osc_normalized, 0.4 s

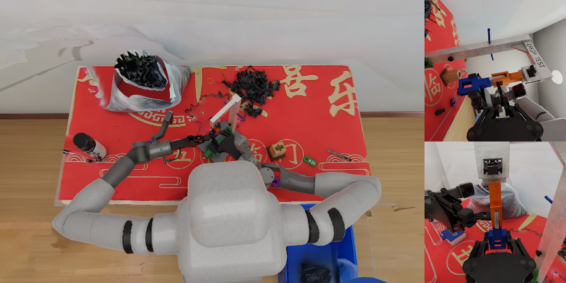R 363 15 199, 74 67 -8, 67 -74 0, 32. L 333 47 248, 16 -98 9, -8 8 99, 10. Camera 0 44 1200, 32 -1 -95, -5 -100 0

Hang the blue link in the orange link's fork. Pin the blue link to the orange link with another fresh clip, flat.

[0.000, 0.001, 0.001, 0.000, 0.000, 0.000, 1.00, 0.013, -0.001, 0.013, 0.028, 0.020, -0.033, 1.00]
